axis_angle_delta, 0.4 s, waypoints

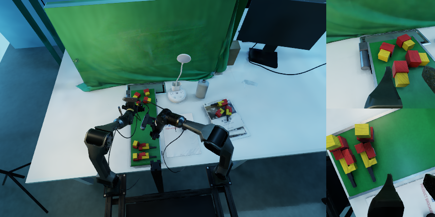R 245 49 116, 9 27 -96, 94 -34 -1, 57. L 468 158 100, 85 -19 -50, -21 -98 0, 57. Camera -173 15 1040, 53 -3 -85, -8 -100 -2

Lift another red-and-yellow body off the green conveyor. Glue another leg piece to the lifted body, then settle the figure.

right position: -6.3 3.6 -1.4; rotation: 0.05 -0.04 1.00 20.7; gripper: 5.8
left position: -0.1 0.0 0.0; rotation: 0.77 -0.09 0.63 0.4; gripper: 5.8
